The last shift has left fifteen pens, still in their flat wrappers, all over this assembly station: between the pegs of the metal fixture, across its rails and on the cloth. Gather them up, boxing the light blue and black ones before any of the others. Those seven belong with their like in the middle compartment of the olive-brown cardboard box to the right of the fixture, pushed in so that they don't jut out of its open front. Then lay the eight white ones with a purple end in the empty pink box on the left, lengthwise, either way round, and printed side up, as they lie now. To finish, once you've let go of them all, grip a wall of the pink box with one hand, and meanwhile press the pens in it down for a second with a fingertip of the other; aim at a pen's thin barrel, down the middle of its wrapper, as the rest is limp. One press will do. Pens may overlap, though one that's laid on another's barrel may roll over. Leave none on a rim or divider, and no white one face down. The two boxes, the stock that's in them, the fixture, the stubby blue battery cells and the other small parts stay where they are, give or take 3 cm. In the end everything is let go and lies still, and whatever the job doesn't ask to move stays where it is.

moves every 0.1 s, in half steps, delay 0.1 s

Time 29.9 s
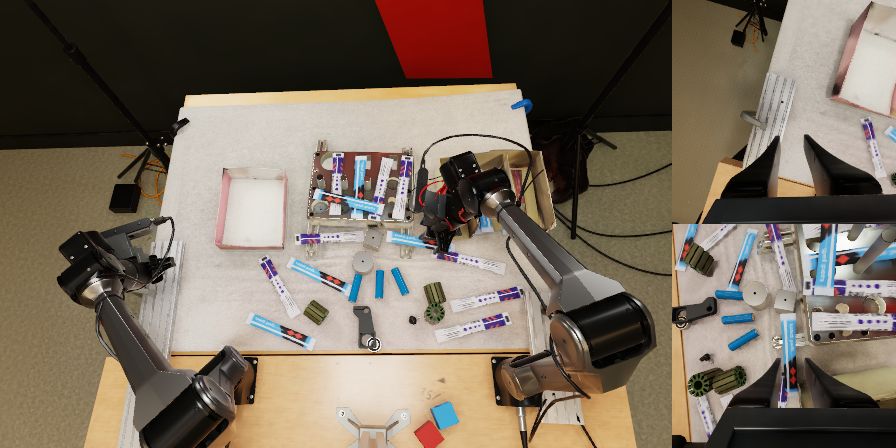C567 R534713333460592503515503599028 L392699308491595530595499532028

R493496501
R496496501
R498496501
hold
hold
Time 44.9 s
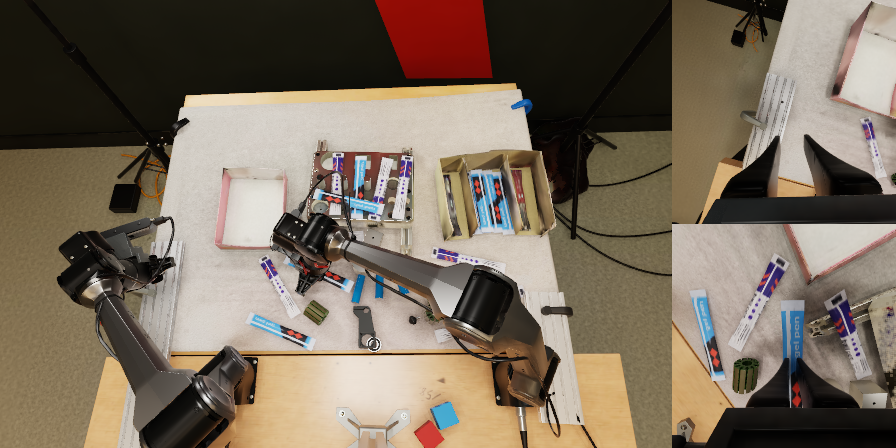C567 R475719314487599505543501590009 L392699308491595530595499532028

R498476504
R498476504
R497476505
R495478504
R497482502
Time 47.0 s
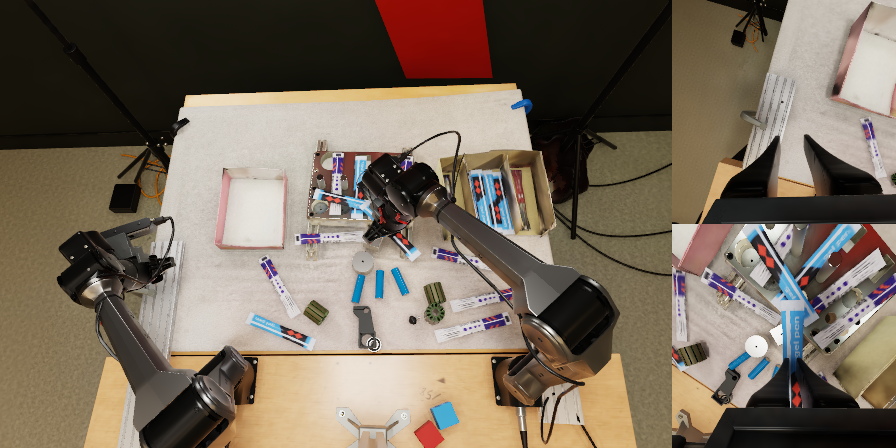C567 R523704336490599513582500557009 L392699308491595530595499532028

R642508551496544498492
R641508549496544498492
R639510551496542498492
R639512551497542500492
R639518551497542500492
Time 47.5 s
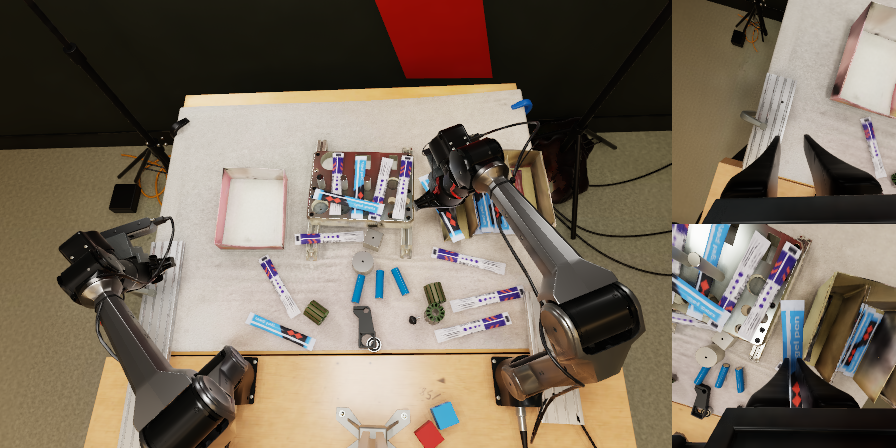C567 R552703347495599515596500529009 L392699308491595530595499532028

R638524552496542501492
R621542553496536501492
R606556551497532500492
R569582545498520501492
R539600540501512502492
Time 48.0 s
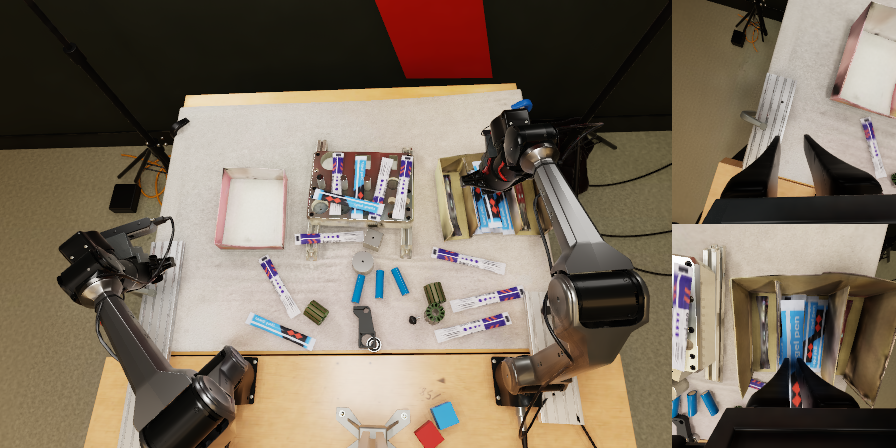C567 R574712356499599514600500507009 L392699308491595530595499532028

R515602532
R505602522
R501576512
R502554506
R504532502
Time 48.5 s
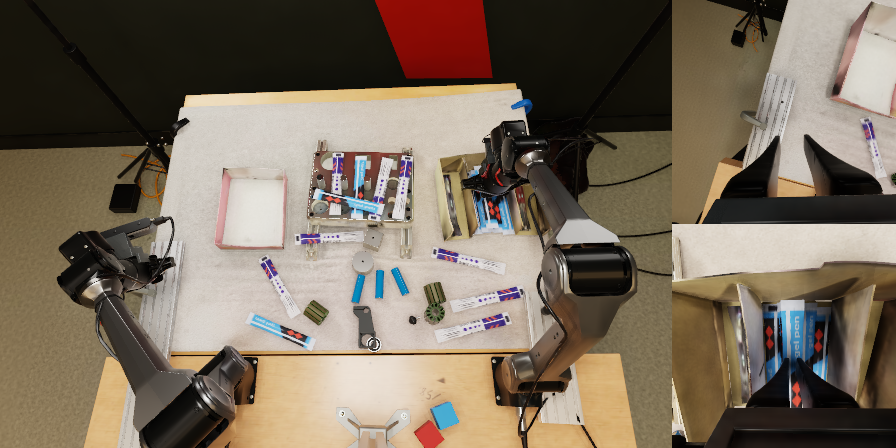C567 R574725360499599514600500506009 L392699308491595530595499532028

R503522500
R503518498
R502518496
R502518496
R502518496
R502516496
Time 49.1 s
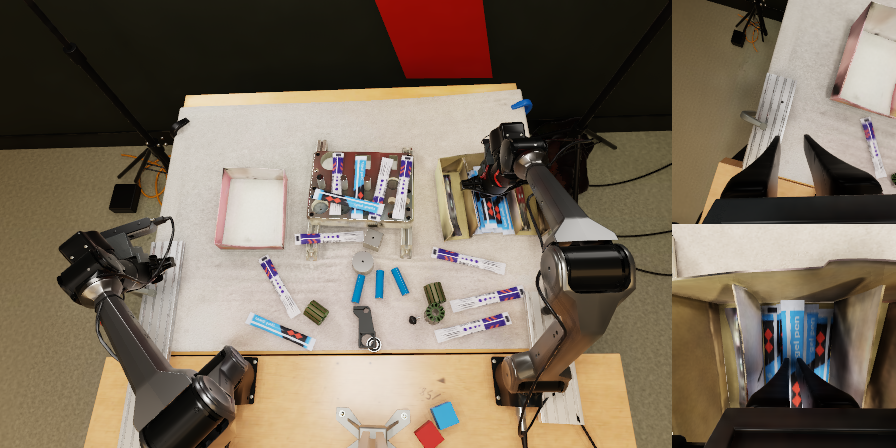C567 R574727360499599514600500506009 L392699308491595530595499532028

R502510496
R502504499
hold
hold
hold
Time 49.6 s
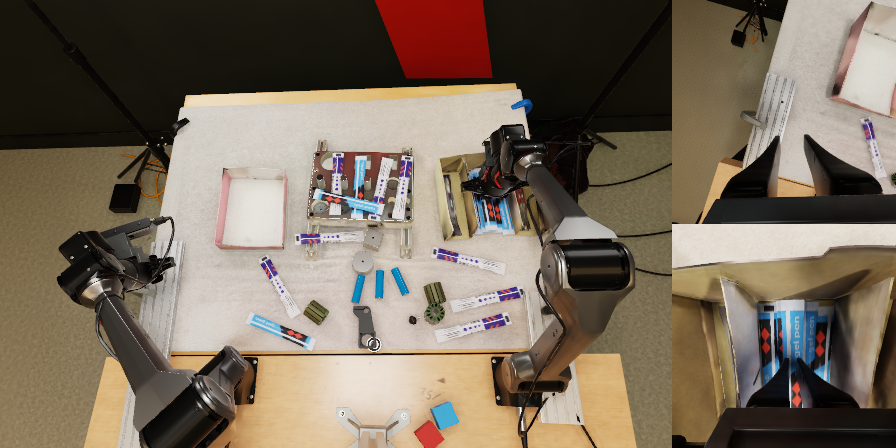C567 R575728360499599514600500505009 L392699308491595530595499532028

hold
hold
R499500498498500501514
R499500498498500501508
R500500500500500500505
hold
